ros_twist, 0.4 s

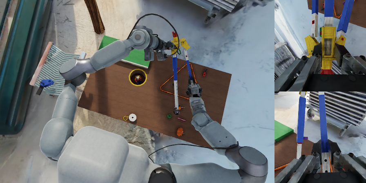R 571 -284 380, 89 33 -31, 42 -86 29, 14. L 658 -130 511, 39 -59 -71, -2 77 -64, 22. Camera 115 -83 1541, 23 7 -97, 30 -95 0

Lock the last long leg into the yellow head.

right_twist: {linear: {x: 0.009, y: 0.008, z: 0.009}, angular: {x: 0.00, y: 0.00, z: 0.00}}
right_gripper: {position: 0.000}
left_twist: {linear: {x: 0.000, y: 0.000, z: 0.000}, angular: {x: 0.00, y: 0.00, z: 0.00}}
left_gripper: {position: 0.000}
